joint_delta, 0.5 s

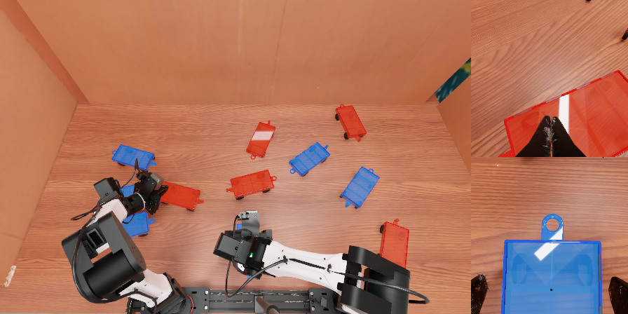R joints 71 98 54 -33 26 66, 186 33 49, 48 4 -88, 4 -100 -3, 97. L joints 35 99 45 -17 55 66, 337 318 78, 63 -55 -55, -65 -76 1, 0. Camera 17 54 890, 48 2 -88, 1 -100 -2

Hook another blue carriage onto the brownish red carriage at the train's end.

R501527503501501501501
